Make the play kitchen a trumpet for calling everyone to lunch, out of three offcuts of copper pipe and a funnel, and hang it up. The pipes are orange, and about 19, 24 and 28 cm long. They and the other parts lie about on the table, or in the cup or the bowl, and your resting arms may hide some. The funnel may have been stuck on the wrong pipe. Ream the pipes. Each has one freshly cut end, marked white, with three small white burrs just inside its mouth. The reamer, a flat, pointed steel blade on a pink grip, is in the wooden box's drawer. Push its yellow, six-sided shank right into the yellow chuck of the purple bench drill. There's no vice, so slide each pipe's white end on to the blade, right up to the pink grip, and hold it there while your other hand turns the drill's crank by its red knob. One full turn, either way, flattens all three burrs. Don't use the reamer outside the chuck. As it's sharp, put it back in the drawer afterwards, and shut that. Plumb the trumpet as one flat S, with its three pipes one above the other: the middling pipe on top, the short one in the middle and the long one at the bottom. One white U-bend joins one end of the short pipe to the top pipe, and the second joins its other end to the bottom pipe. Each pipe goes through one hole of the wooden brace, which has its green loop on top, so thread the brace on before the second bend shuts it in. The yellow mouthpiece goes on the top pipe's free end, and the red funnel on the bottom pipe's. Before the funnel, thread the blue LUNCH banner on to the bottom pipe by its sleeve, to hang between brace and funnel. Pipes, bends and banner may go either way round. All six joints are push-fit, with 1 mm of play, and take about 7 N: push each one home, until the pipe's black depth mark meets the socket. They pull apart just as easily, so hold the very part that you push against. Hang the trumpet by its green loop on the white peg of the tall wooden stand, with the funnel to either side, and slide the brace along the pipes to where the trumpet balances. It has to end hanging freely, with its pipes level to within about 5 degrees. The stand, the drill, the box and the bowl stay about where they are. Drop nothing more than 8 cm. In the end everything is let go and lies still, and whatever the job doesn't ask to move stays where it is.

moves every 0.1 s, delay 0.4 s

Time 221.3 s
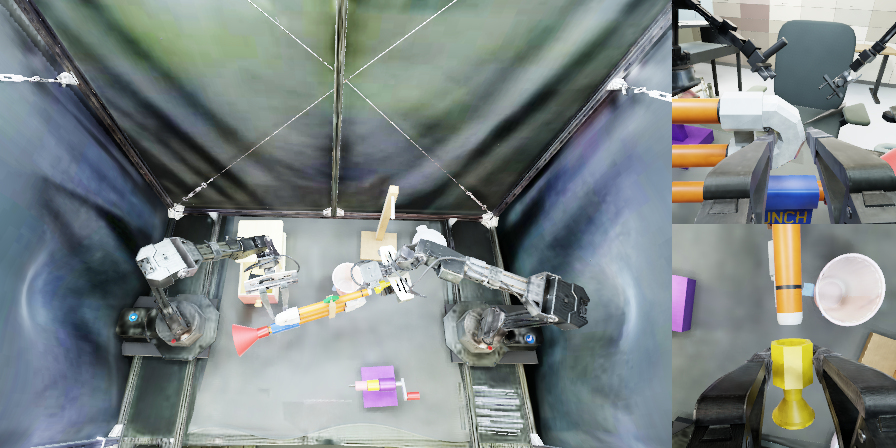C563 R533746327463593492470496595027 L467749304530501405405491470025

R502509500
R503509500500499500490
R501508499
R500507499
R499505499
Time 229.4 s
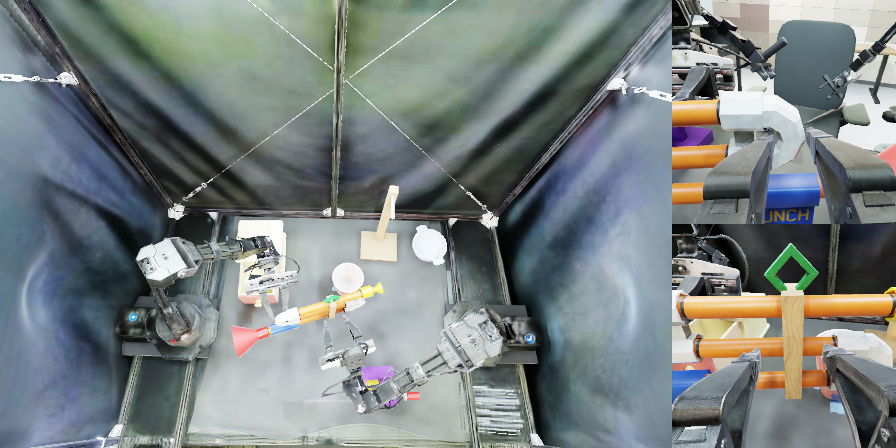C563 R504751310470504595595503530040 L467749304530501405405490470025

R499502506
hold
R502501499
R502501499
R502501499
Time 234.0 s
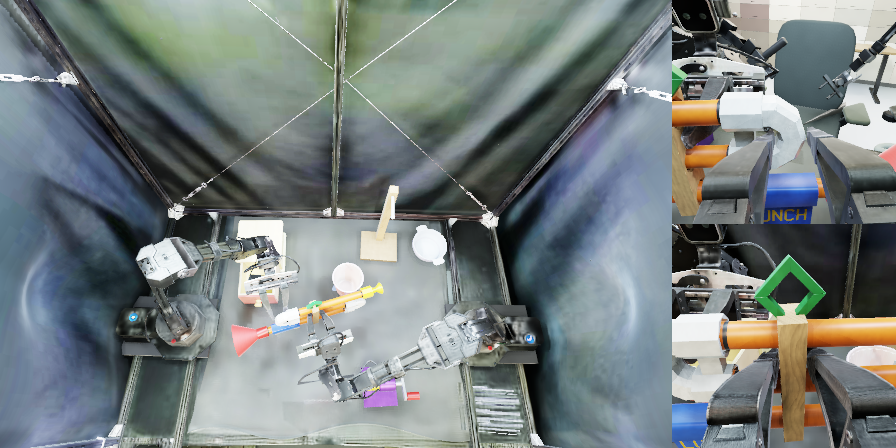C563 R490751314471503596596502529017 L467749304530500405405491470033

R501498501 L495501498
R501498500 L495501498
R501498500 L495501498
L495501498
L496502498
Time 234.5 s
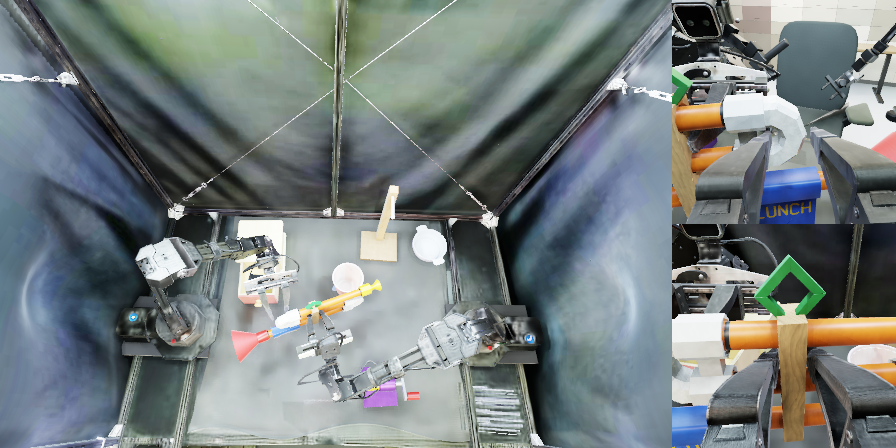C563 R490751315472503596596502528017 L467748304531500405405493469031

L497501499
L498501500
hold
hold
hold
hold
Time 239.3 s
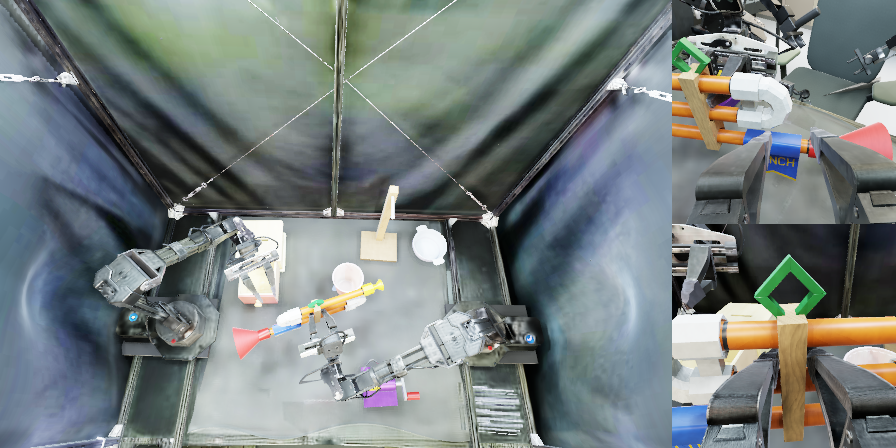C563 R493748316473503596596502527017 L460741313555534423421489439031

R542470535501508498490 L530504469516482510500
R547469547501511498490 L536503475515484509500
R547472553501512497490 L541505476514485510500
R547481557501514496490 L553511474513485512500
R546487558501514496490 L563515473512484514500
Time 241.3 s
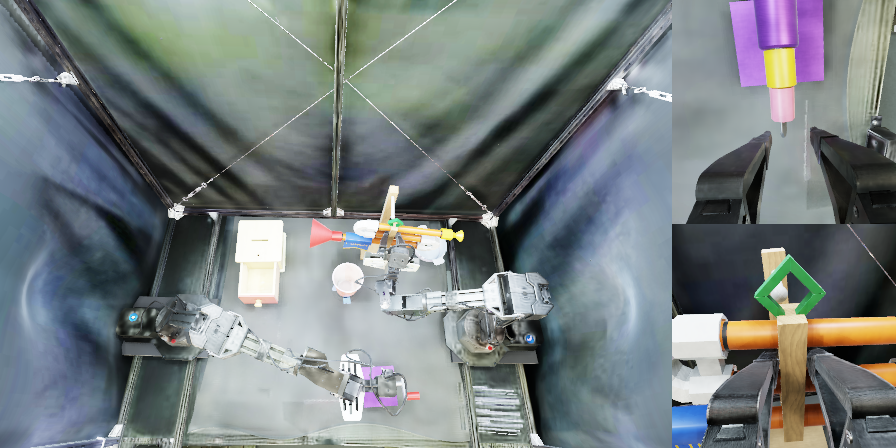C563 R546733368515502599599503485017 L520772264521598504503504400031

R499506501 L504491503
R500503500 L502492503
L502493503
L501495502
L501495502
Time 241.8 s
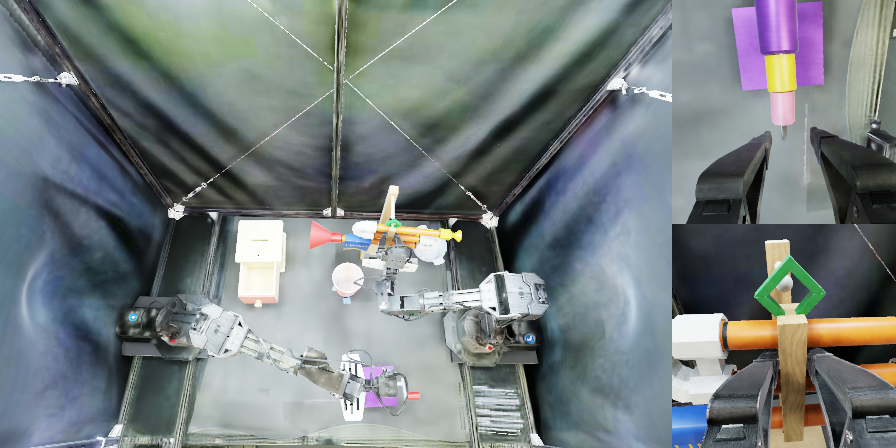C563 R545735368515502599599500485017 L521771264522597504503504400031

L500496501
hold
hold
hold
hold
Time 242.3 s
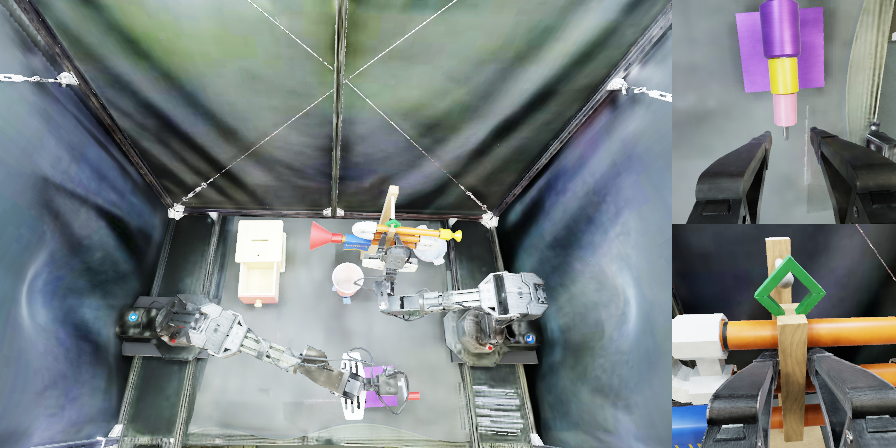C563 R546736368515502599599499485017 L522770265524597504504503400031

hold
R499499506500501501490
R499497511
R499497515
R498496515
R498496515
R497497515
R499497518
R498497520
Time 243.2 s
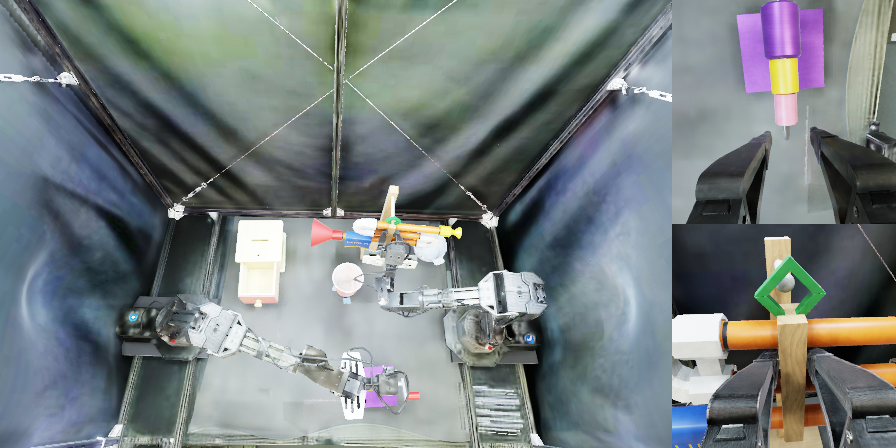C563 R546736372516502599599498484017 L522769265524597504503504400031

R498500515
R498503509
R496502504
R497500501
R498498501
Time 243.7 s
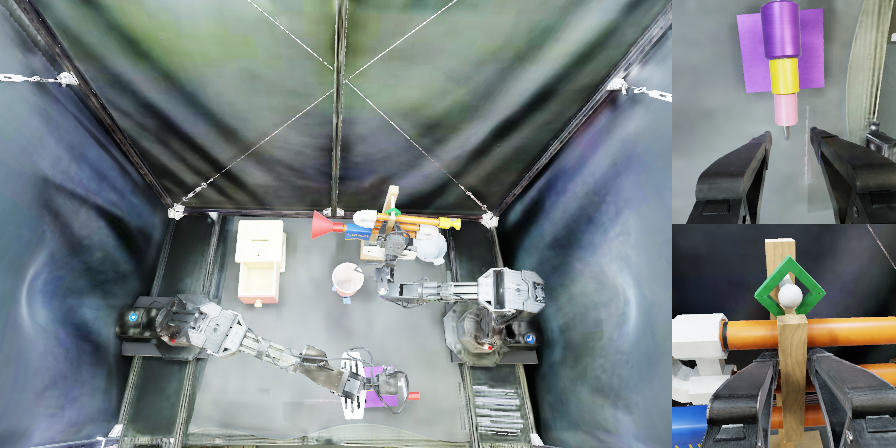C563 R547736379516502599599498484017 L522769265524597504503503400031

R499498501
R498498501
R498498501
R498498501
R499498501
R500498501
hold
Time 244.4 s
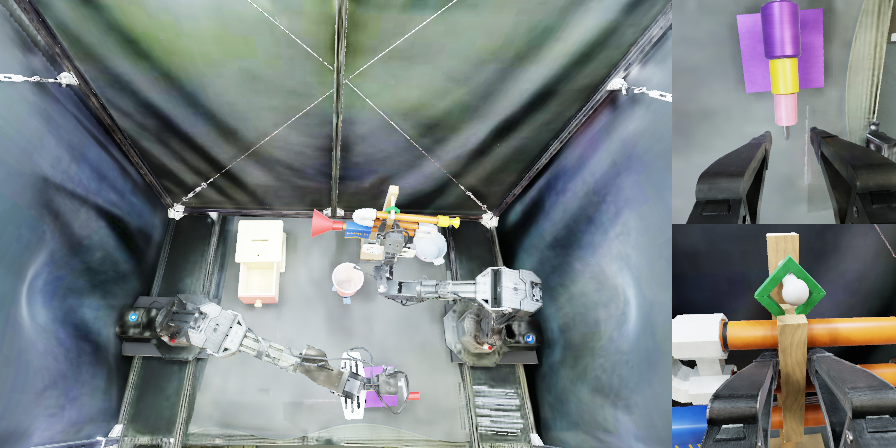C563 R546737380515502599599498485017 L522769265524597504503503400031

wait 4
R500500500500501500524 L503514500500498500509
R500500500500501500524 L507525501500497499509
R500501500500501500519 L509530501500498499506
L509533501
R499502489 L506527502
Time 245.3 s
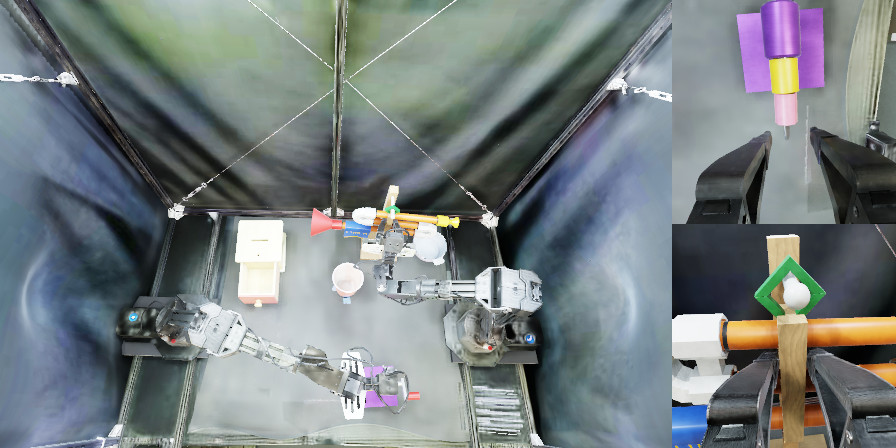C563 R546737380516502599599500484021 L522770265524597504504503400034

R498502479 L503519502
R496502467 L501514502
R494502461 L501513502
R495502460 L502511502
R496502462 L501512502
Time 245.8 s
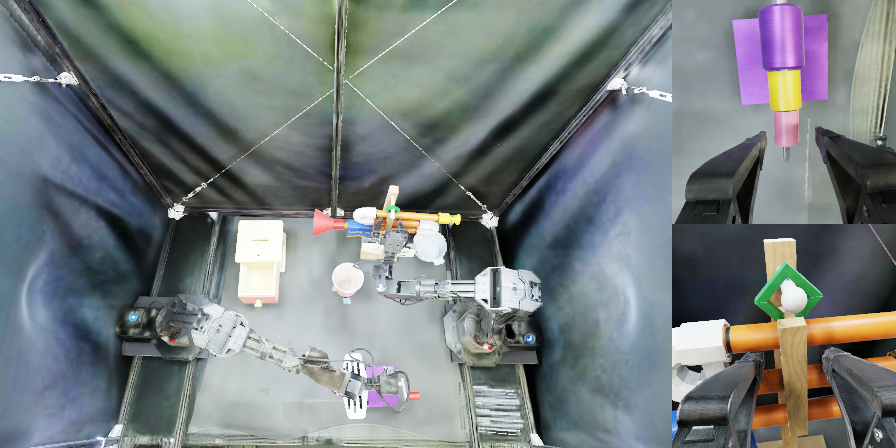C563 R546736377517501598598500483040 L525776265526596504505503400039

R497503469 L501509501
R498502476 L501503500
R499502486 L500503500
R499502493
R499502497
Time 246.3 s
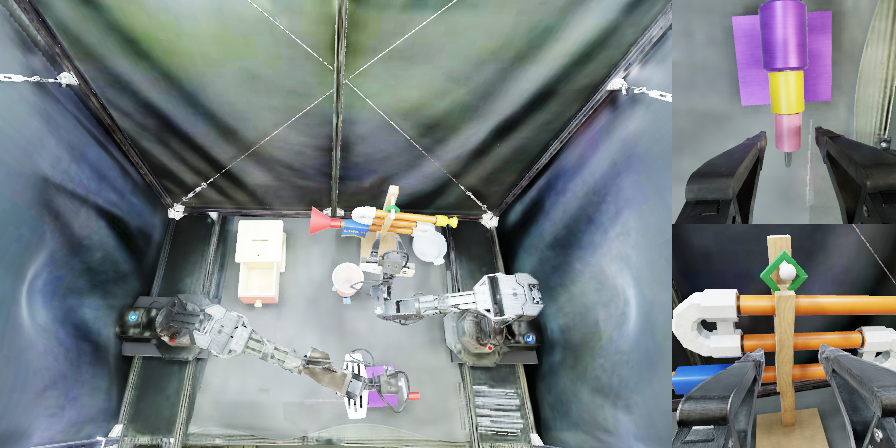C563 R544736362517501599599500483040 L525779265525597505505503400039

R499503498
R500503498
R500503498
R499503498
R500502498
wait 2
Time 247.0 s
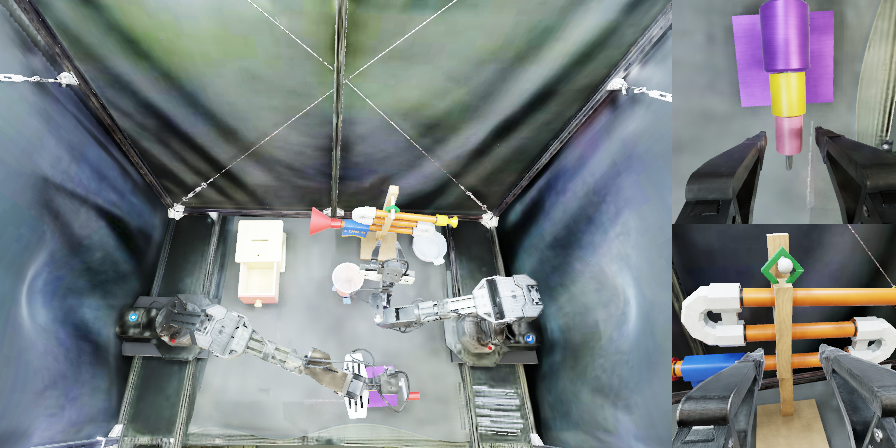C563 R544736360517502599599500483040 L525779265525597505506503400039

hold
hold
L500499499500500500460
L501499500500500500460
L501499500500500500475
L501499500500500500477
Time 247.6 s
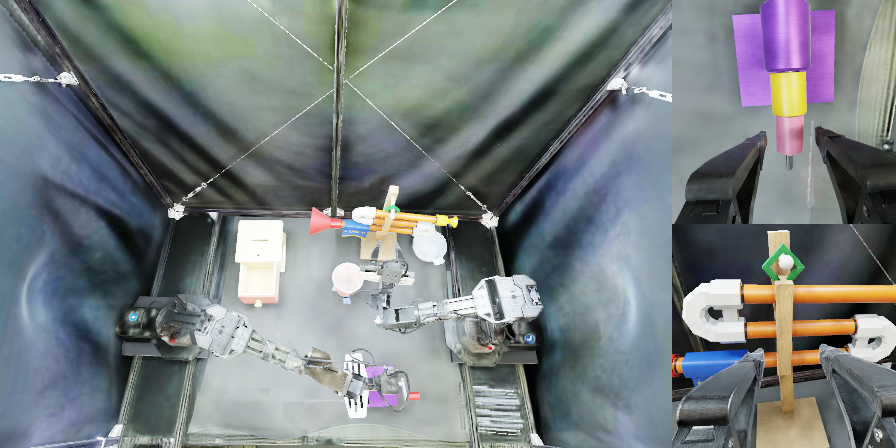C563 R543737359517502599599500483040 L525780265525597505506503400039

L501499500500500500477
L501499499500500500477
hold
hold
L494500500
L489500500
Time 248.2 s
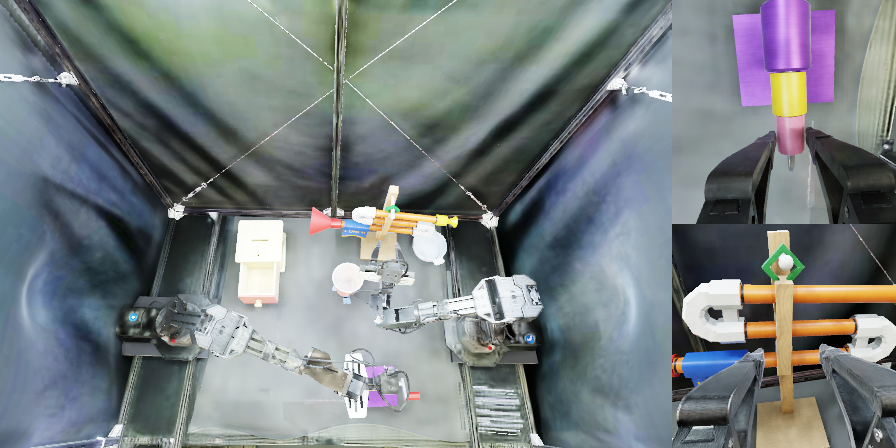C563 R543737359517502599599500483040 L525780265524597505506504400023

L483499499
L479499498
L477498498
L477496498
L476478499500498500490
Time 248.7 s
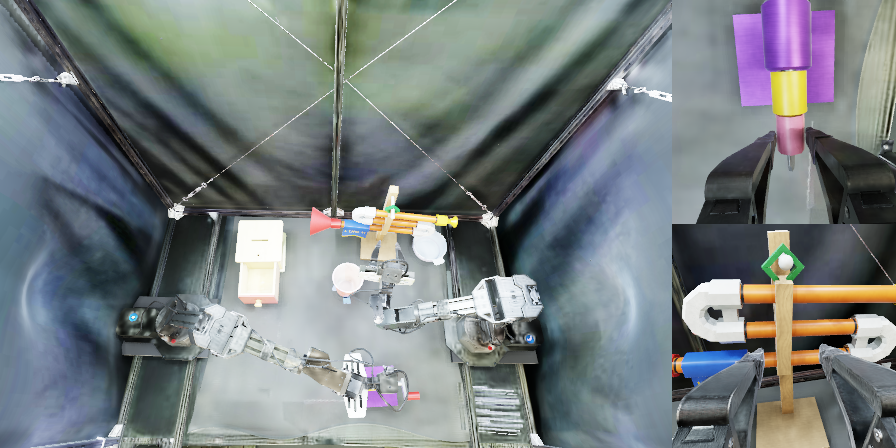C563 R544737359517502599599500483040 L523780265526597504506503400023

L475459498500497498490
L462462516500487498490
L450476535500478499490
L445488550500475499490
L446493559500476499490
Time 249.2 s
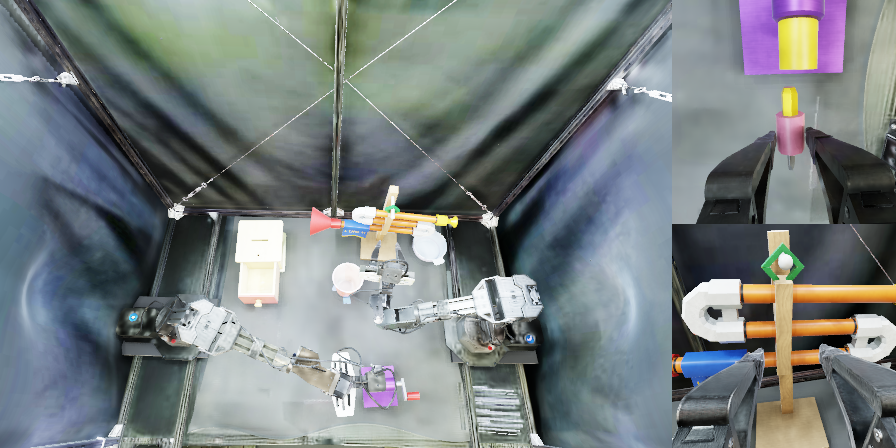C563 R544737359517502599599500483040 L514777266522597506510504401023

L446496563500475500490
L447498563500474500490
L446499563500473500490
L447500563501473500490
L448500564501472501490
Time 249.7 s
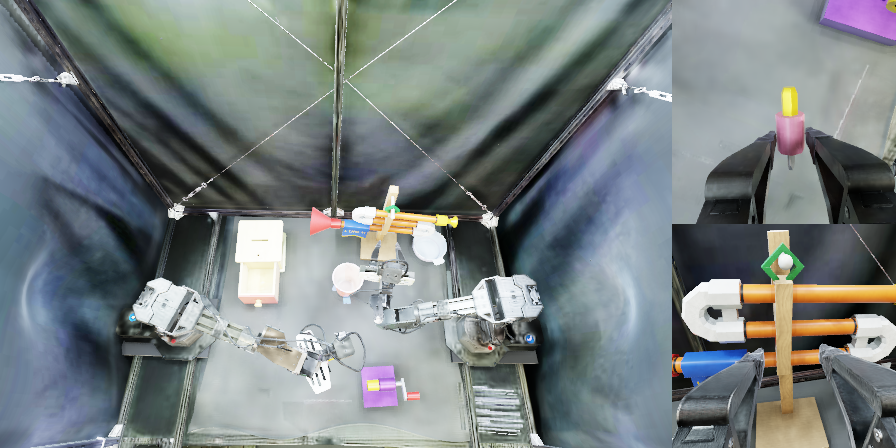C563 R544737359517502599599500483040 L490771289518597514549504413023

L447502563500470502490
L448502563500469502490
L447503563500468502490
L450504560500469502490
L452506557499470502490
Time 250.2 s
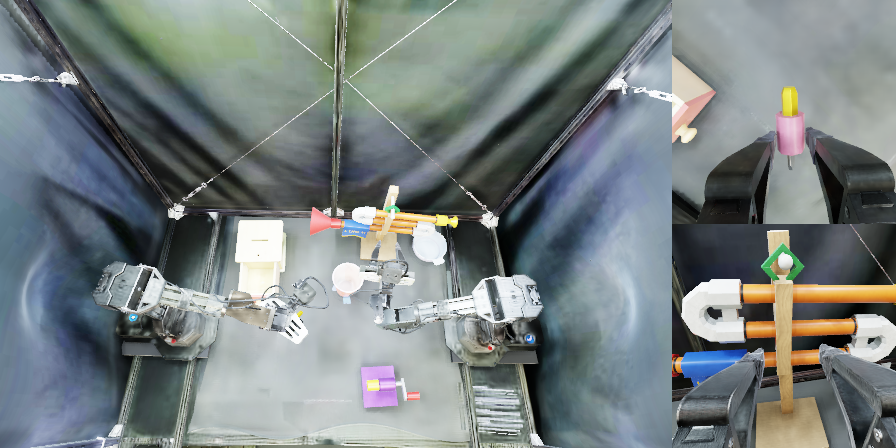C563 R544737359517502599599500483040 L471770315512597520579503439023

L458508547499473502490
L462510540499475502490
L472512526499482502490
L479513518499487502490
L488510508500493502490
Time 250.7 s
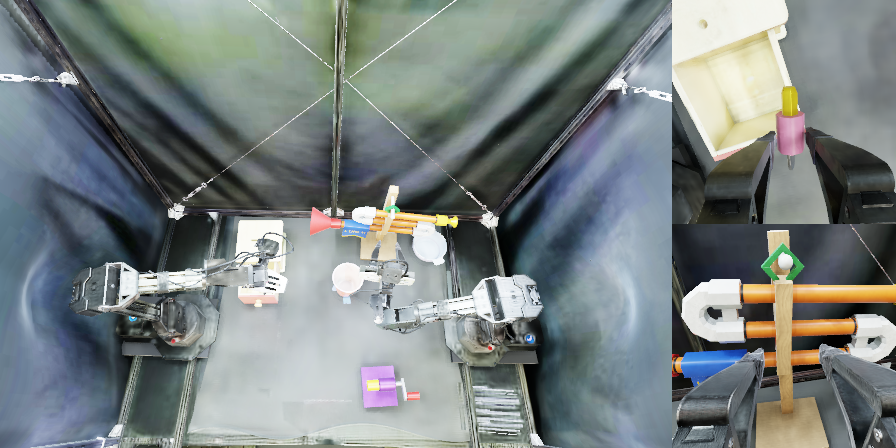C563 R544737359517502599599500483040 L449770344501597522599502487023

L493508503500497502490
L496506500
L496506499
L496506499
L496506499
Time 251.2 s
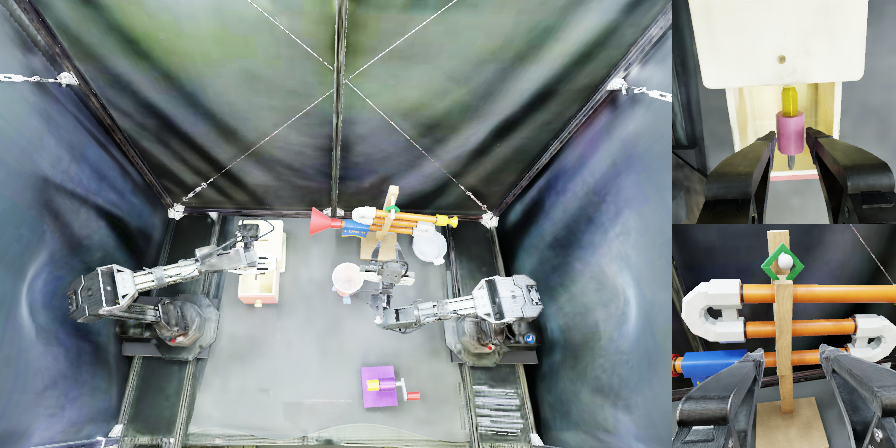C563 R544737359517502599599500483040 L444772350497598522600502502023

L497505499
L498504499
L499503500
hold
hold
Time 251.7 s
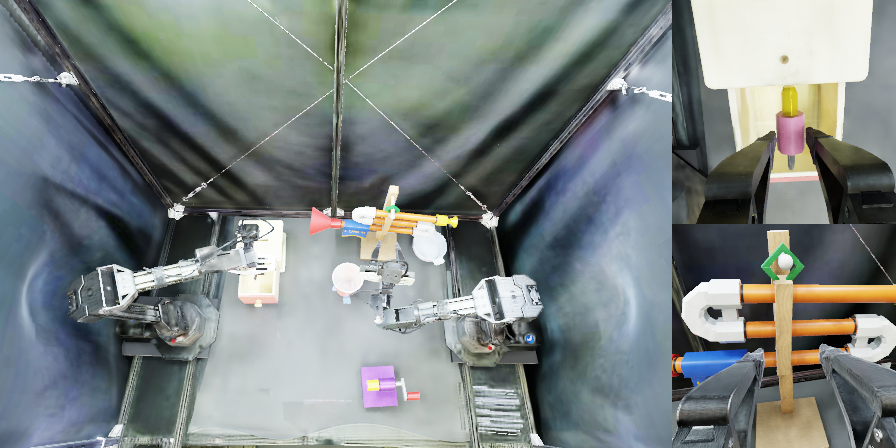C563 R544737359517502599599500483040 L443772350496597522600503502023

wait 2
L501511495
L502522491
L504533490
L504539491
L503539495
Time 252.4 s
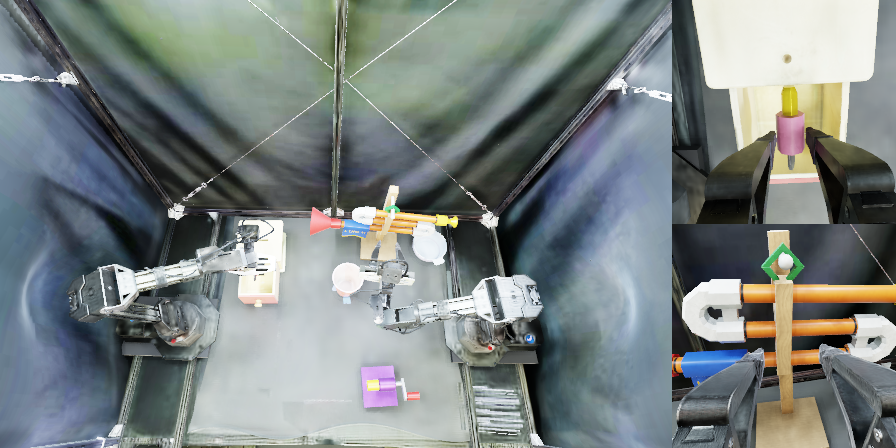C563 R544737359517502599599500483040 L442774350495598522600504503023

L501537497
L501532498
L501528498
L501522498
L500519498
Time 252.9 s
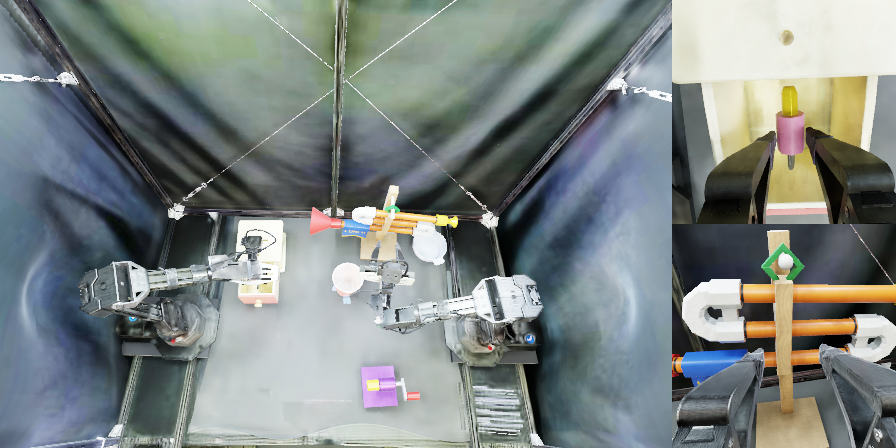C563 R544737359517502599599500483040 L443792347495597522600504504023

L500511498
L500505498
L500501498
L500501498
hold
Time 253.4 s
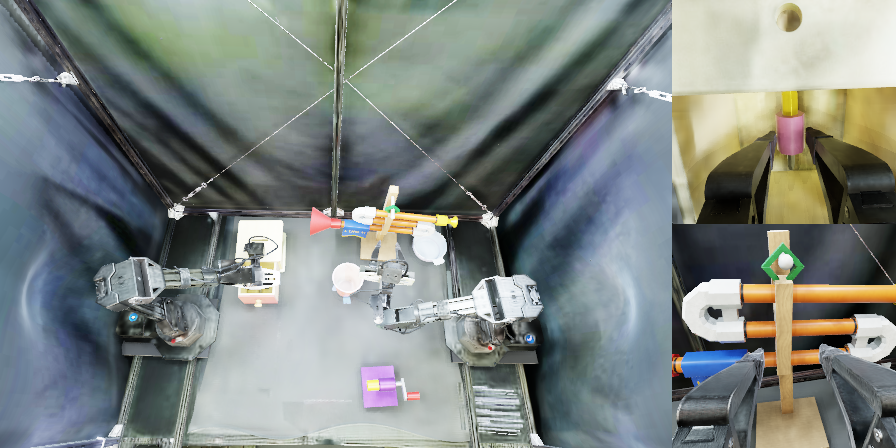C563 R544737359517502599599500483040 L443800347495597522600504503023

L500500498
hold
hold
hold
hold
L500500500500500500514
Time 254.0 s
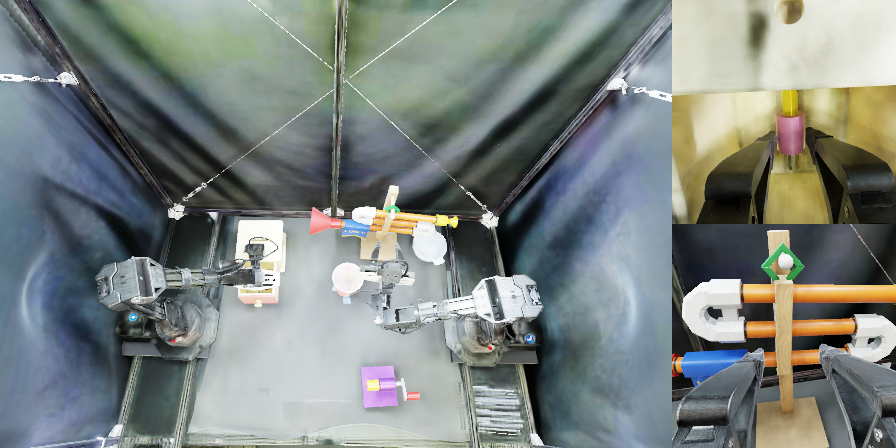C563 R544737359517502599599500483040 L443800347495597522600504503023

L500500500500500500510
L501499500500500500508
hold
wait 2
L501486500
L500472500
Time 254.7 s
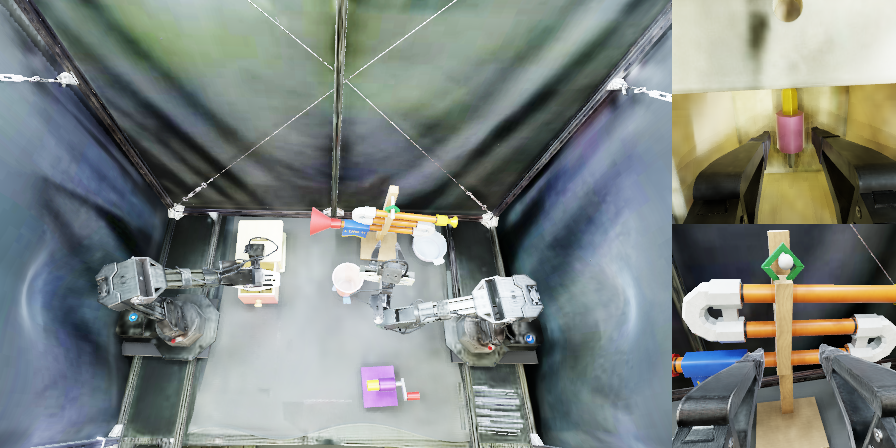C563 R544737359517502599599500483040 L443800347495597522600504503033

L503448501
L504431502
L504438482507500499500
L503451462513499499500
L511481445518502499500
L516503442521503500500
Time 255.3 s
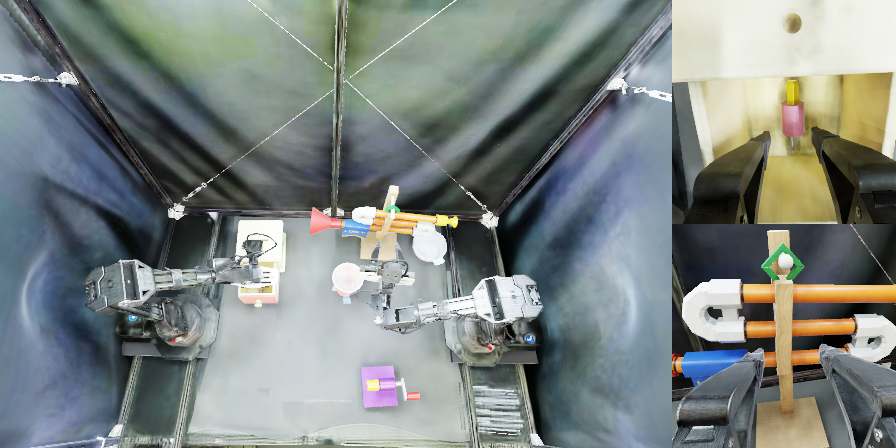C563 R544737359517502599599500483040 L442786347494597521600506503033

L507525460519503501500
L495538479516503503500
L491531505511501502500
L493521517506501502500
L495510531503501501500
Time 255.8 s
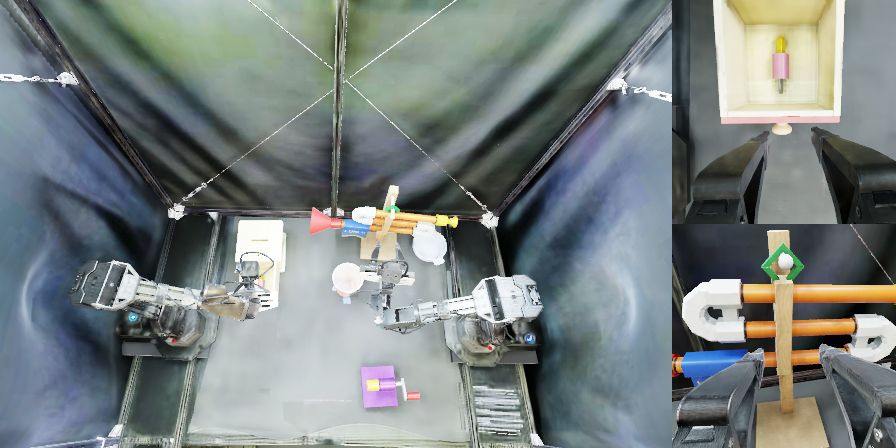C563 R543737359517502599599500483040 L446779325495590544600503505033

L496504540
L496501548
L496499551
L496499551
L496499549
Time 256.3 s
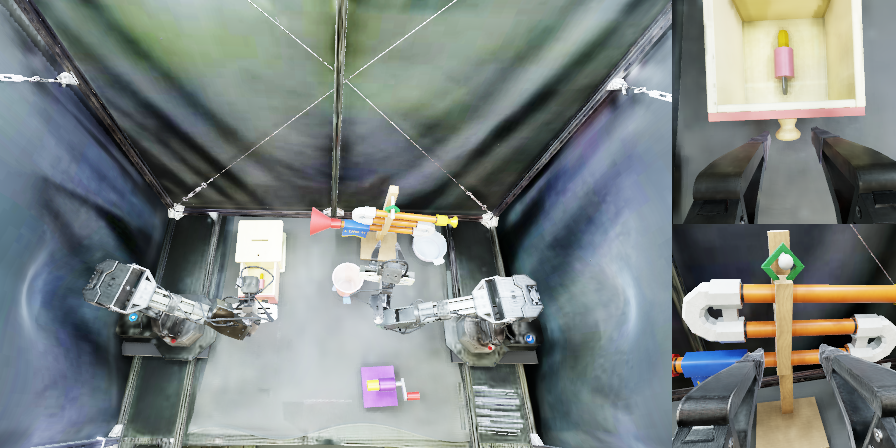C563 R543737359517502599599500483040 L444788334495585552600504504033

L496499540
L498499532
L500499519
L501498511
L502498506
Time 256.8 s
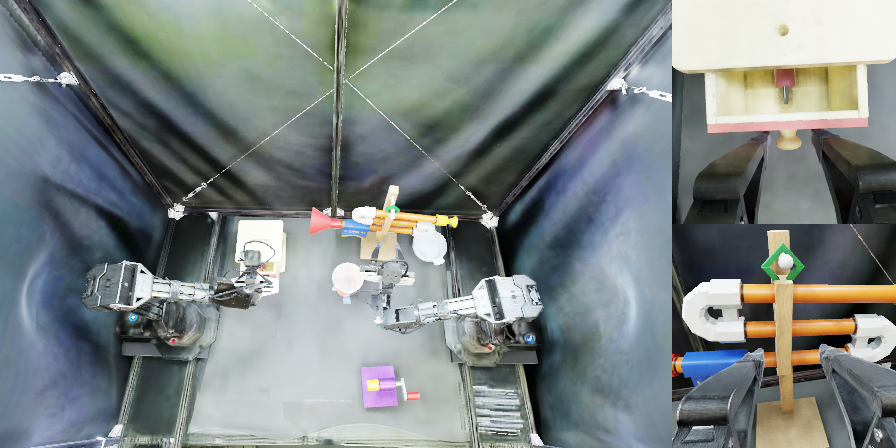C563 R543737359517502599599500483040 L443788352495585552600503504033

L501498505
L501499505
L502498505
L501499504
L501499502
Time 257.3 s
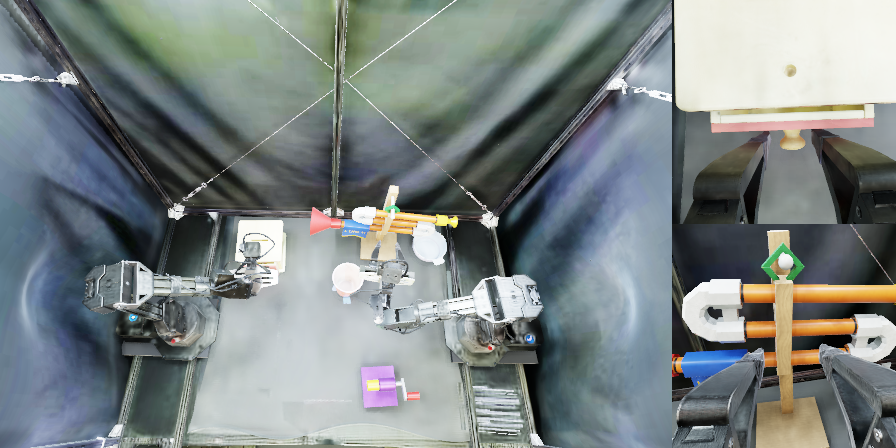C563 R543737359517502599599500483040 L442788355495585552600504504033

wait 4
L500500505
L500500509
L499500511
L499500511
L500500507
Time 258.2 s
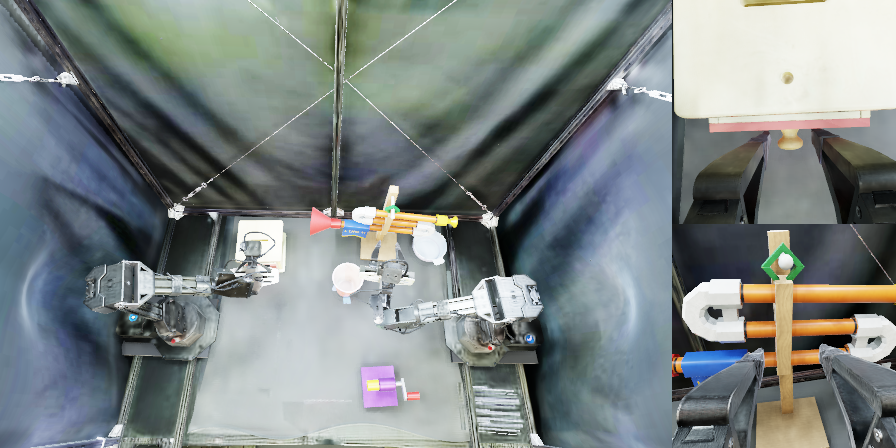C563 R543737359517502599599500483040 L443788356495585552600504504033

L500500503
L500494490
L500488479
L502485474
L504486474
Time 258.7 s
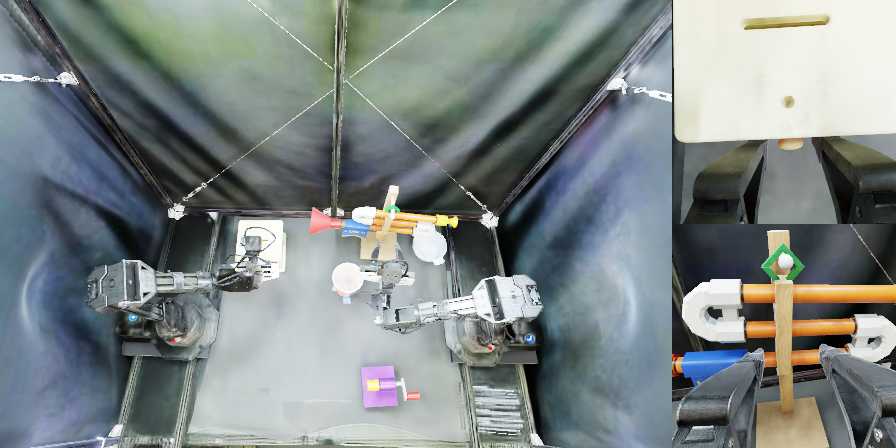C563 R543737359517502599599500483040 L443788360495585552600504504033

L502491483
L501495491
L501498495
L502498496
L502498496
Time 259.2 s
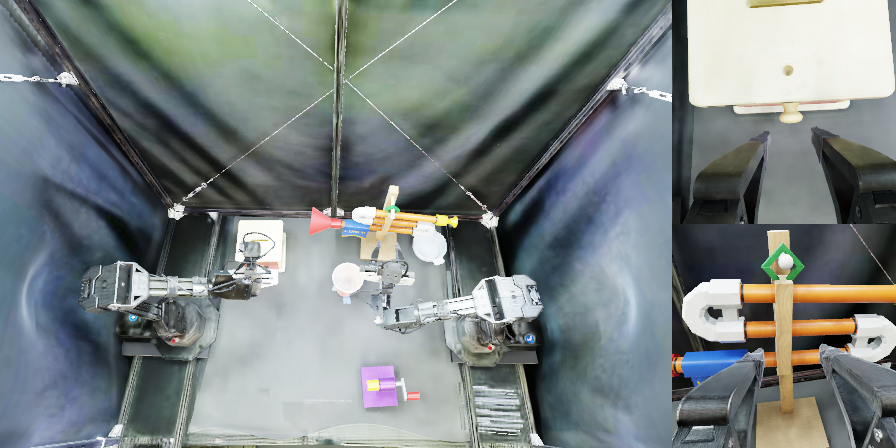C563 R543737359517502599599500483040 L442783353494585553600505504033

L502498496
L501499497
hold
hold
hold
R500500512501499501500
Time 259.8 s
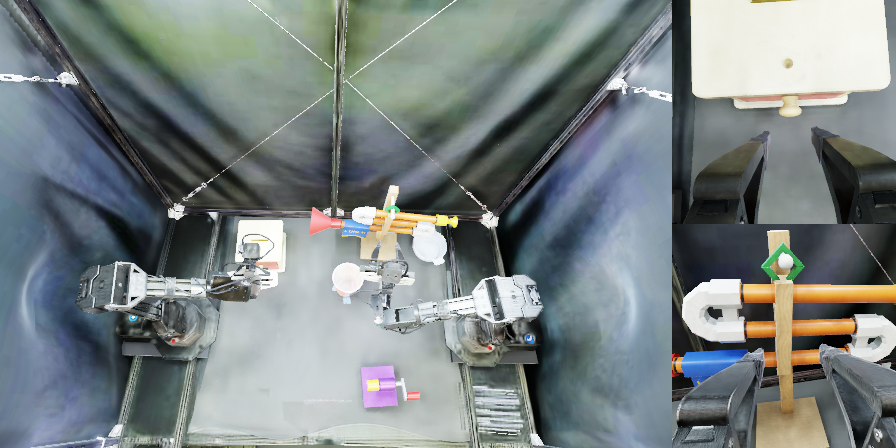C563 R543737359517502599599500483040 L443783352494585552600504504033

R502501523501498501500
R504501535501499502500
R506500541501499503500
R506499539
R506498535
R504497527
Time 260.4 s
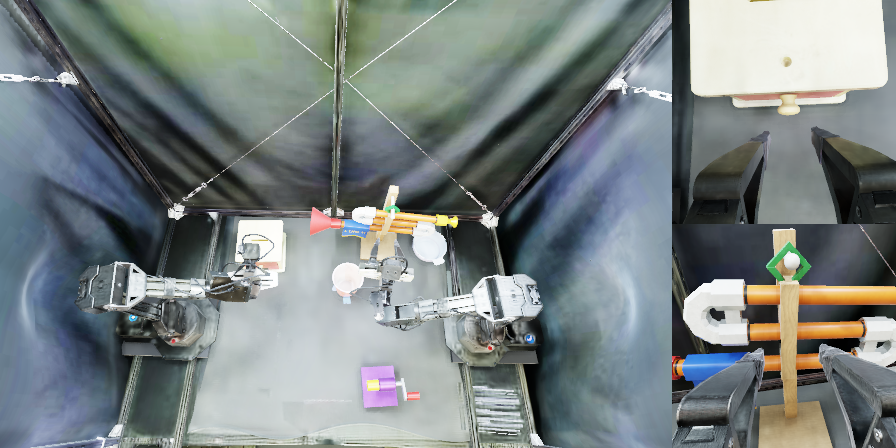C563 R543738365514501599599500486040 L443783352495585552600504504033

R503497522
R502497513
R502497507
R501498503
R501497502
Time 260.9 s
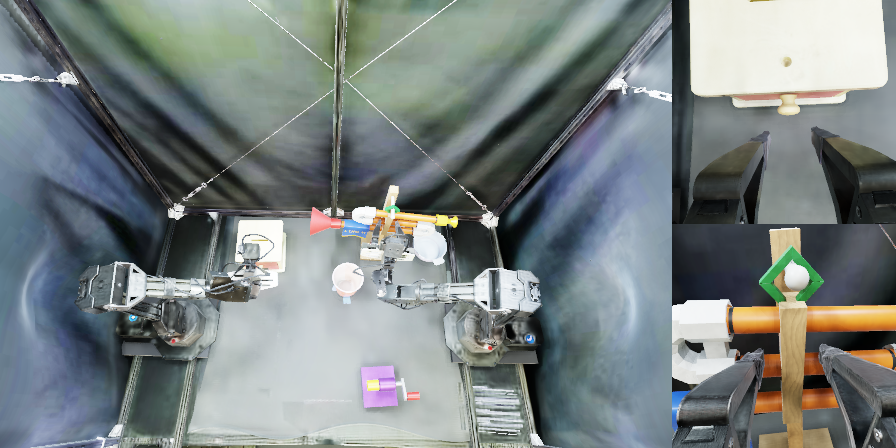C563 R545738379514501599599501486040 L443783352495585552600504504033

R501498501
R501498502
R501498501
R501497501
R500497500
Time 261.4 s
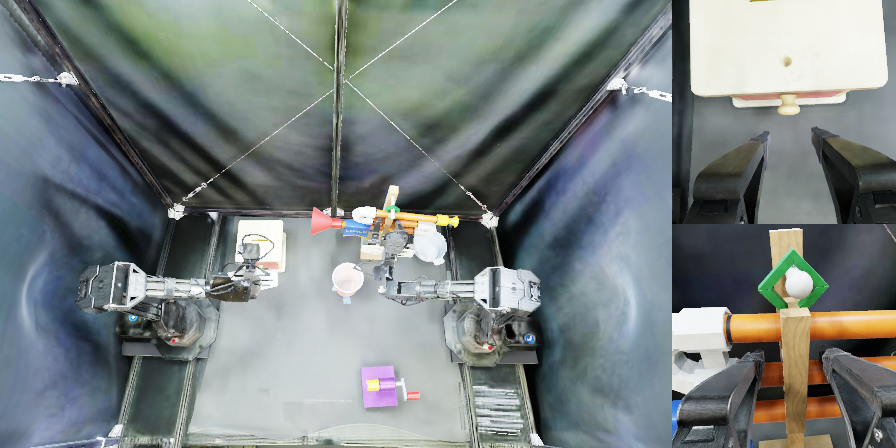C563 R545738380513501599599502487040 L443783352495585552600504504033

hold
hold
hold
R500499500500500500460 L506492496500508502515
R501499500500499499460 L511484491499517503515
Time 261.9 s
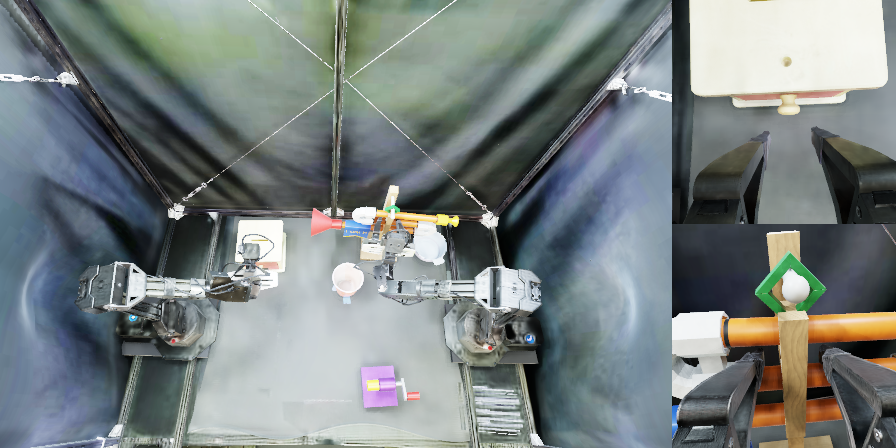C563 R545738381514501599599502486040 L443783352495585552600504504033

R502500501500499497474 L527466489499527504508
R502500500500499496484 L541453488498532504500
R503501500501499495484 L550445493499533504500
R504501500501499496484 L554442498499533503500
R503500499501499497490 L557443506500532503500
R502500499 L557446515501531503500
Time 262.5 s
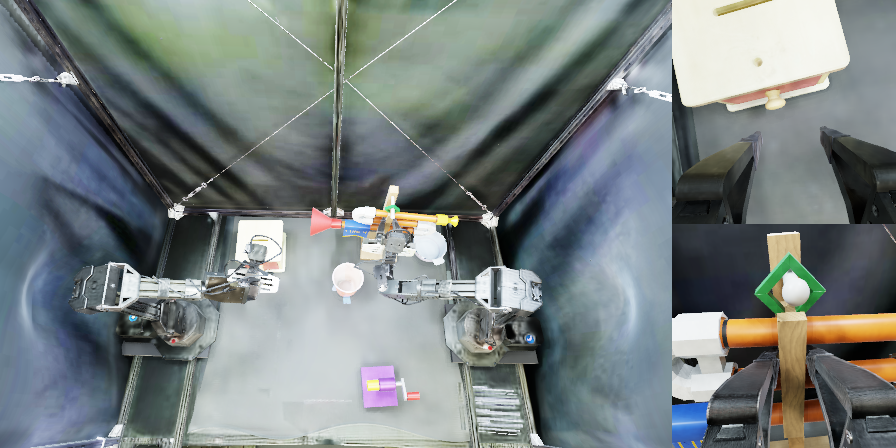C563 R546737381513501599599501487017 L450774348504586551596511474047

R502501500 L557451526501530503500
L558454533501531503500
L557463543502531502500
R502500500 L554470549502531502500
L547483554503529501500
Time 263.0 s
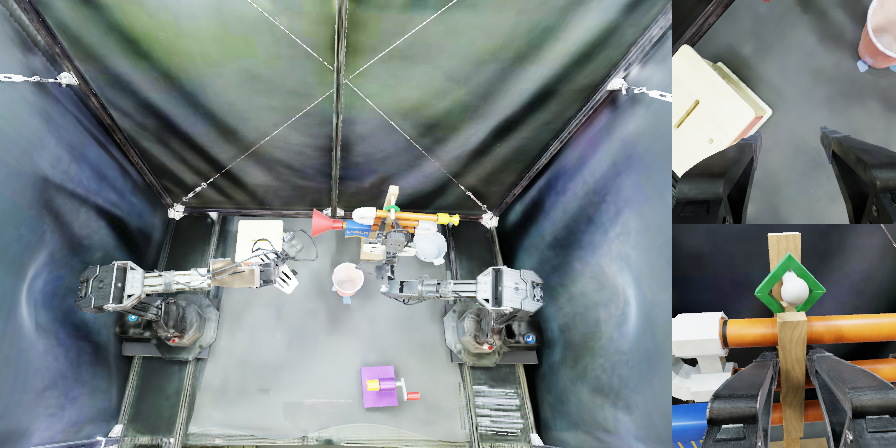C563 R546738381513500599599499487017 L475752349523587543566519427047

L542491555503528500500
L532500549502523499500
L526504541502520497500
L518505529502515497500
L514503520502511496500
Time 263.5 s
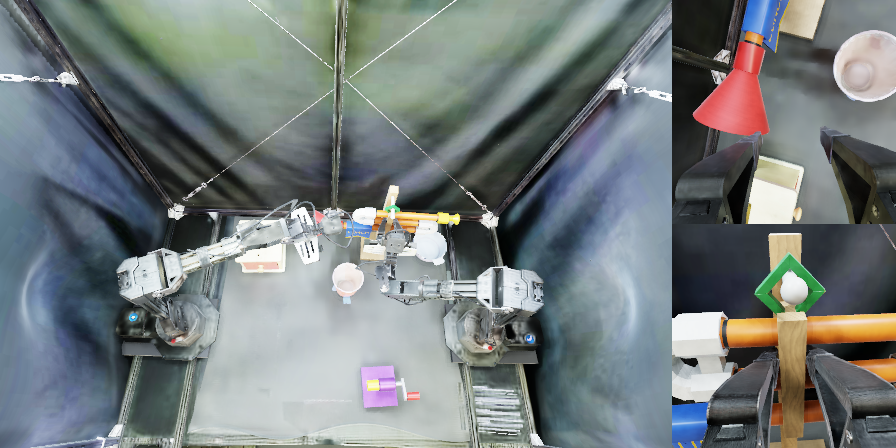C563 R546737381512500599599498488017 L497745367535588531519526405047

L510496511501506496500
L506492508501502496500
L503488507501500496500
L502488507501499496500
L502489507501499497500
